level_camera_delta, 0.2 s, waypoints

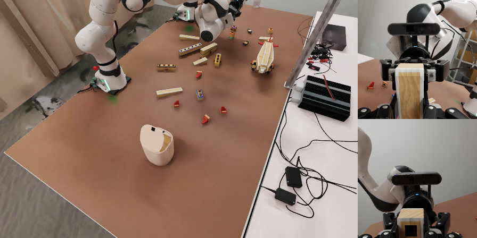R 293 536 1275, 49 -1 87, 84 30 -46, 32. L 287 563 1282, -48 -1 -88, -83 -30 46, 32. Camera 848, -3 78 62, 100 3 0

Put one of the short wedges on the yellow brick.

R500500500500501500468 L500500500500500500468
